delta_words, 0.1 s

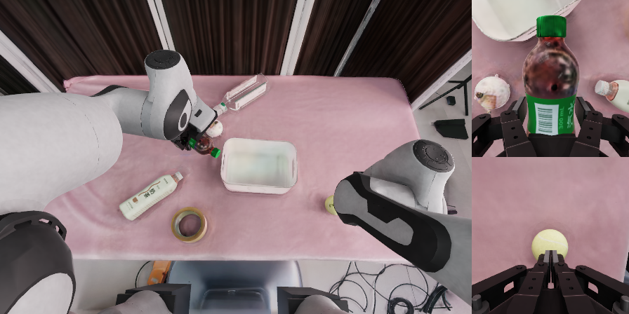R 329 729 181, -3 100 1, -2 1 -100, 1. L -141 703 369, 2 100 -2, -56 -1 -83, 55. Camera 849, -1 92 40, 100 1 0

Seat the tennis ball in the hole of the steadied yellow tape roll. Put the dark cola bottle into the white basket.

R right 0 tipaway 0 close 1 L right 0 close 40
